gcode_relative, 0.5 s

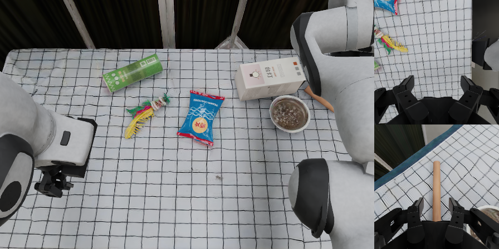R 707 -420 132, -29 -41 -86, -82 58 1, 48. L 330 255 299, -1 1 -100, -100 -2 1, 85. Camera 243 14 846, 35 3 -94, 13 -99 1

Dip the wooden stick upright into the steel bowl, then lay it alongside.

M2
